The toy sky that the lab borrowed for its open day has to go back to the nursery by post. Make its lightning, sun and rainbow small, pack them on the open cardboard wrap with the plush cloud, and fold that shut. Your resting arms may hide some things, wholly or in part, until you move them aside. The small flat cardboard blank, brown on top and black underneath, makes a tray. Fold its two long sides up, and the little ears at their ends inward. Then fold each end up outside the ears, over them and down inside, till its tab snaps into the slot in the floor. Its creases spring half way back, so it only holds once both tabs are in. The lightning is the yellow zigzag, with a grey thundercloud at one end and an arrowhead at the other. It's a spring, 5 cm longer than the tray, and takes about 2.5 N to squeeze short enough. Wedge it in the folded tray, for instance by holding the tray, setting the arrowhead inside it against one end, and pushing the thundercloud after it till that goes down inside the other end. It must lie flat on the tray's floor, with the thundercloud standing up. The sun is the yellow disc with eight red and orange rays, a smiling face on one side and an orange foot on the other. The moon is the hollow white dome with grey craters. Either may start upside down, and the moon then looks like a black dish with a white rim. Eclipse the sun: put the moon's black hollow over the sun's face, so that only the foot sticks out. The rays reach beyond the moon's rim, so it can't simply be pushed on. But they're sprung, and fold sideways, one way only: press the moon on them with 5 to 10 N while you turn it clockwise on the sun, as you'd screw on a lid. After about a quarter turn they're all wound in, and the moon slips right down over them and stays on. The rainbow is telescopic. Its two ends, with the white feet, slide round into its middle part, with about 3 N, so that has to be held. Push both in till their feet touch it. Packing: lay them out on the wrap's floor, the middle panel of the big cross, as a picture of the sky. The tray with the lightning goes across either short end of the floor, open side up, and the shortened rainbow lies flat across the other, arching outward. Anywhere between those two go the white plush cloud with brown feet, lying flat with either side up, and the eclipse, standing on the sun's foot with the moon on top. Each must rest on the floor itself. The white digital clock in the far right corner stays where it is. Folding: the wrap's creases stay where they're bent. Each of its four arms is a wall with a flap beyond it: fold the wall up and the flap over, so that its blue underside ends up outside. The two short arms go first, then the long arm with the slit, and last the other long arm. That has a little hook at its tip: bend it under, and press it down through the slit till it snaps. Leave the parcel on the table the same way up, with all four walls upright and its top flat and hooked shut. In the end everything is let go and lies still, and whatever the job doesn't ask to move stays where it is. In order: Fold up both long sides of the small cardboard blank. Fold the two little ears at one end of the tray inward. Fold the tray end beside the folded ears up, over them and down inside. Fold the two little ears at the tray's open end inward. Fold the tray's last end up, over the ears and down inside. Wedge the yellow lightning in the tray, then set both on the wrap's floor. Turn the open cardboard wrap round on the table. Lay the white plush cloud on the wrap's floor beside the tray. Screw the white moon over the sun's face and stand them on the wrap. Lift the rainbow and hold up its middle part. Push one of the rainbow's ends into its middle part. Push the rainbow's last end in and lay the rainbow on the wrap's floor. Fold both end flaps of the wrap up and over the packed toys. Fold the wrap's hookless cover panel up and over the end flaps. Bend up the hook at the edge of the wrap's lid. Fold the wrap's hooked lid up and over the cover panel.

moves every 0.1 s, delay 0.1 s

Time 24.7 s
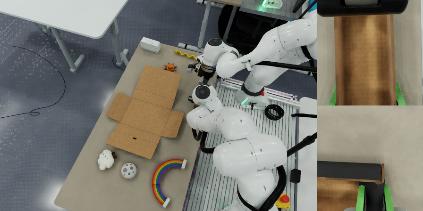C559 R574788453499600498528502596020e676665437 L567793427512591540596500471055e575673306

R500502506503500499479
R500501504499500500481
R499501501500500500490
R499501500500500500490
